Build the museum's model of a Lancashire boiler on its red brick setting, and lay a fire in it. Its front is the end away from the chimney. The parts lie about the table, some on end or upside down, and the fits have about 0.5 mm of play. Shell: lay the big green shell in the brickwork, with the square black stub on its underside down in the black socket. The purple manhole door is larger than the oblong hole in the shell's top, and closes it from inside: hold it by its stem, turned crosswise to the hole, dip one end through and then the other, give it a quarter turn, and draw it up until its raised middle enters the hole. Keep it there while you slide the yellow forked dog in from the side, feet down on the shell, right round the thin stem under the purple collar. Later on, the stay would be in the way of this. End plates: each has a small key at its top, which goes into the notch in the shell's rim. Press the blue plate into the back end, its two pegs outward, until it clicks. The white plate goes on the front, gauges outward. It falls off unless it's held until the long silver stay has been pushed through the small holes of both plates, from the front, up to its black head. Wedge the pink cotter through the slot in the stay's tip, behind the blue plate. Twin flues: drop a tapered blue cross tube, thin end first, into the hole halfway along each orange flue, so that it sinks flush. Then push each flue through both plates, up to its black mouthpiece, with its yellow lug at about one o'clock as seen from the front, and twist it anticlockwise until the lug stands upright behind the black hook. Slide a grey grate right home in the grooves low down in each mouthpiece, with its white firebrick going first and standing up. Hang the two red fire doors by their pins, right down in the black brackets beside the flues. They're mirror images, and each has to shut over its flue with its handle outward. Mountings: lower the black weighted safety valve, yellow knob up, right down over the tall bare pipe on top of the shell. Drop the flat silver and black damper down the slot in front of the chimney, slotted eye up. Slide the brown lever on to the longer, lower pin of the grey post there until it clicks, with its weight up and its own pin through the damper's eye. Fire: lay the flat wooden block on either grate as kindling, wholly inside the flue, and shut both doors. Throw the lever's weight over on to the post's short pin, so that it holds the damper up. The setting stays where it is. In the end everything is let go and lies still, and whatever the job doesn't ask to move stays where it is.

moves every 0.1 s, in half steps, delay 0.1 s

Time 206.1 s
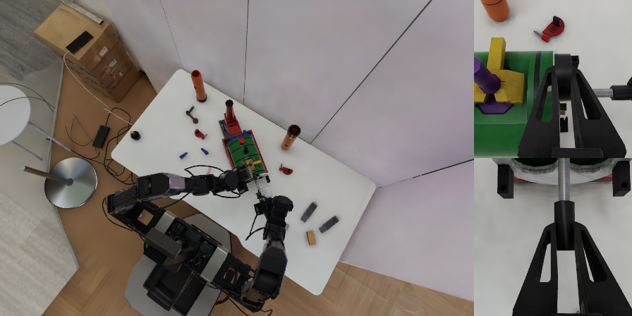C575 R527799287475570566594502534015 L520787304582549530534502406012

L497500510
L497502510
L497502510
L497502510
L497500510
L497500510
L497500510
L497502510
R500502503 L497502510
R498502507 L497502510
R496500508 L497500510
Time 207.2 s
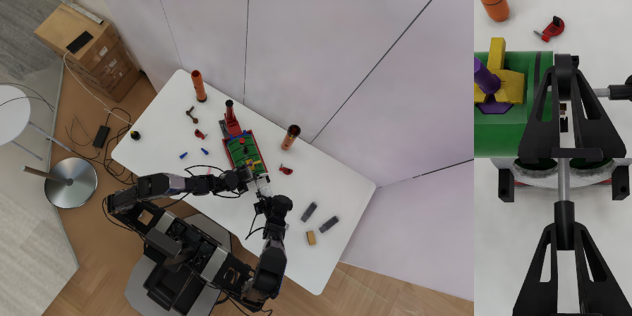C575 R526799288475570567594502534015 L520787304582549530534502406012

R496500508 L497500510
R497500510 L497500510
R497500510 L497500510
R497500510 L497502510
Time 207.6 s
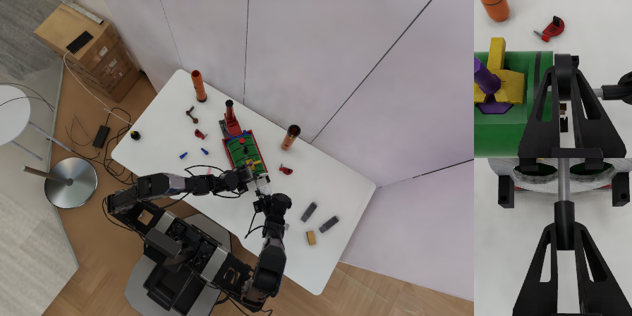C575 R526799289475570567594502534015 L520787304582549530534502406012

R496500508 L497502510
R496500508 L497502510
R497500510 L497500510
R498498511 L497500510
